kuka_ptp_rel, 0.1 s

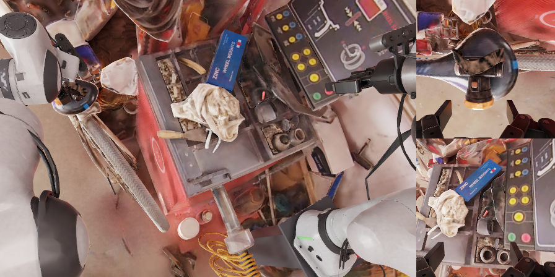R joints -3 -64 -8 -162 -3 126 -8, 349 -438 390, 48 1 -88, 0 -100 -1, 88. L joints -16 49 1 -79 1 137 61, 748 184 65, 15 -3 -99, -97 -22 -14, 76. Camera 209 153 929, 23 -35 -91, -45 -86 22

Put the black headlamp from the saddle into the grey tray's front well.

L: PTP_REL {A1 0.02, A2 1.27, A3 -0.03, A4 0.90, A5 0.03, A6 0.39, A7 -0.04}
L: GRIP(75.0)
